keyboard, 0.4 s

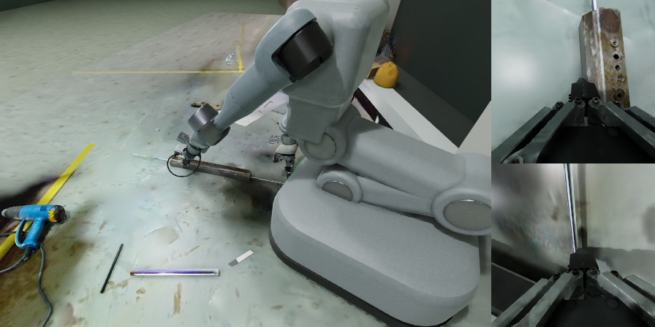R 219 856 890, 8 94 -34, 29 31 91, 0. L -329 860 1015, -43 85 29, 32 -16 93, 0. Camera 877, 0 63 77, 100 0 0

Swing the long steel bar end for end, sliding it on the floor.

R> a8 r1 s20 e3 L> d1 w9 e3 j2
